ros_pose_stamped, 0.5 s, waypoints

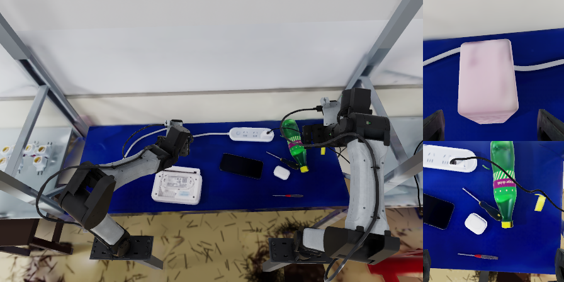R 285 -333 293, 45 5 -89, 10 -99 -1, 98. L 382 145 102, 73 5 -69, 0 -100 -8, 72. Camera -132 -18 972, 51 2 -86, 2 -100 -1
right_pose: {position: {x: 0.2852, y: -0.3329, z: 0.2928}, orientation: {x: -0.972, y: -0.049, z: -0.231, w: 0.015}}
right_gripper: {position: 0.0981}
left_pose: {position: {x: 0.3815, y: 0.1445, z: 0.1021}, orientation: {x: -0.918, y: 0.013, z: -0.395, w: 0.035}}
left_gripper: {position: 0.0715}

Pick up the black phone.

right_pose: {position: {x: 0.2924, y: -0.2874, z: 0.2508}, orientation: {x: -0.958, y: -0.193, z: -0.211, w: 0.030}}
right_gripper: {position: 0.0982}
left_pose: {position: {x: 0.3291, y: 0.1352, z: 0.1747}, orientation: {x: -0.917, y: 0.034, z: -0.397, w: -0.006}}
left_gripper: {position: 0.0519}
